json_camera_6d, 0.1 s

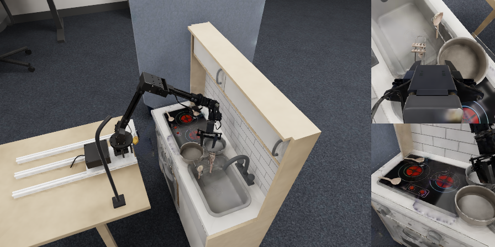R 90 84 1049, -15 98 15, -98 -17 13, 42. Camera 864, 0 -71 -71
{"arm": {"position": [0.090, 0.084, 1.049], "rotation": [-0.153, 0.128, -0.980, -0.977, -0.171, 0.130], "gripper": 0.042}}

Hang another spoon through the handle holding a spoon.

{"arm": {"position": [0.072, 0.066, 1.062], "rotation": [-0.093, 0.276, -0.957, -0.987, -0.155, 0.051], "gripper": 0.042}}
